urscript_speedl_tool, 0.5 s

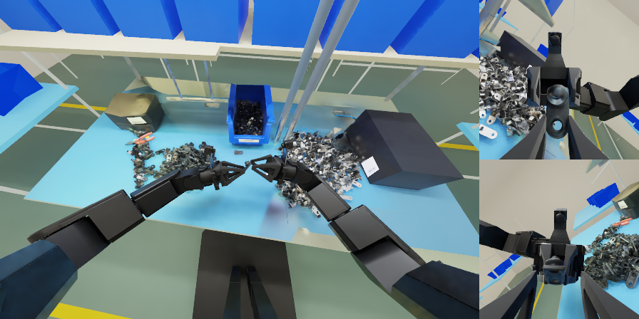R 51 404 209, -98 -17 9, -3 60 80, 42. L 6 414 195, 98 -15 12, 0 -62 -79, 20. Base. Camera 619, 0 87 50, 100 0 0

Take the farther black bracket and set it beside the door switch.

speedl(in_tool([0.000, -0.004, 0.023, 0.01, 0.00, 0.00]), a=5) # right
rq_move(255) # right
speedl(in_tool([0.001, -0.004, 0.000, 0.02, 0.00, 0.00]), a=5) # left
rq_move(255) # left
set_base([0.000, 0.000, 0.000])
